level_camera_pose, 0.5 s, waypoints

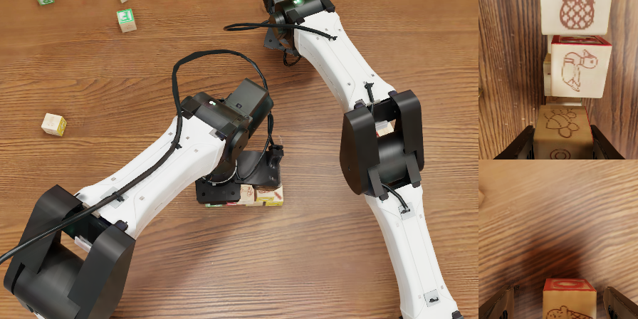R 113 870 553, 16 89 42, 94 -1 -34, 62. L -34 818 241, -1 100 -1, 6 -1 -100, 30. Camera 890, 0 94 33, 100 0 0
R528717388516589542594499466062 L491705310499600499506499400030

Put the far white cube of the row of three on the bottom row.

R528718388516589542594499466062 L493708310499600499505499400018
